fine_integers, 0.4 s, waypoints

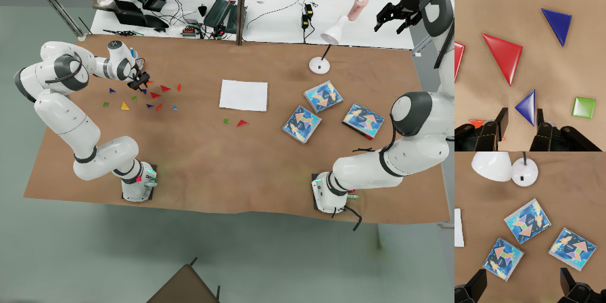R 547 -582 518, 0 5 -100, -3 -100 -5, 87. L 555 606 33, 0 0 -100, -72 70 0, 39. Camera -209 18 1172, 31 2 -95, 6 -100 0
54674,-58216,51751,-30944,408,-58,8742,55527,60636,3309,12180,-28926,-19,3916

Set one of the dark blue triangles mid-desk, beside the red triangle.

54673,-58216,51752,-30944,408,-58,8745,55253,60563,1209,12036,-28978,-26,3897
